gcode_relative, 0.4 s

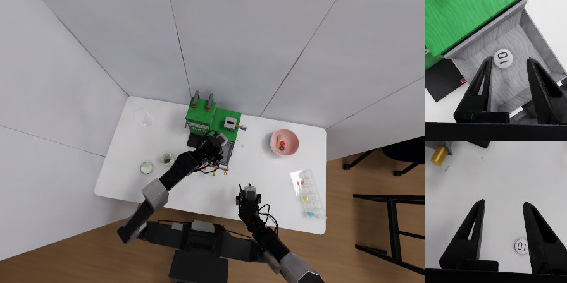R 279 -159 124, 78 17 -60, 24 -97 3, 38. L 424 -13 172, 48 -38 -79, -63 -78 -1, 38. Camera 235 -16 952, 27 4 -96, 16 -99 0

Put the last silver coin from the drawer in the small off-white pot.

T1 G91 G1 X0.8 Y3.0 Z5.1 A0.8 B-1.4 C-0.8 S38.1
T2 G91 G1 X0.0 Y0.0 Z0.0 A0.0 B0.0 C0.0 S38.4
